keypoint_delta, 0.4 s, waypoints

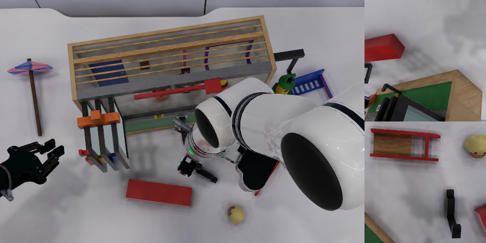R 14 772 169, -11 99 7, -50 0 -86, 35. L -237 725 173, 61 50 61, -78 27 56, 17. Camera 868, 0 96 30, 100 0 0

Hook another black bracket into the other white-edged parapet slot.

R512533492504501504498501496 L500500500497501503504499498
